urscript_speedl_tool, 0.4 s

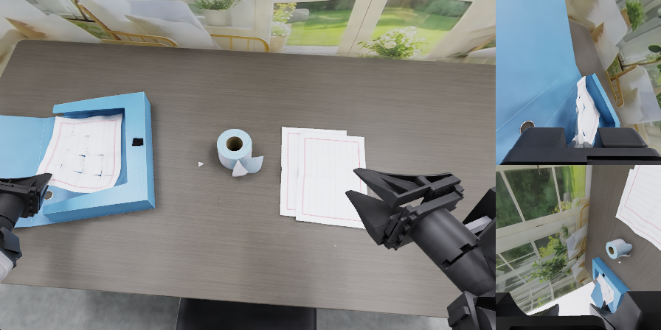R 157 424 169, -40 32 86, -4 93 -37, 43. L -456 665 283, -16 42 89, 40 -80 45, 7. Camera 749, 0 90 43, 100 0 0

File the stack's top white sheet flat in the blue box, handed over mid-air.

speedl(in_tool([0.000, 0.000, 0.000, 0.00, 0.00, 0.00]), a=5) # right
rq_move(105) # right
speedl(in_tool([-0.017, 0.012, -0.009, 0.00, 0.00, 0.00]), a=5) # left
rq_move(255) # left
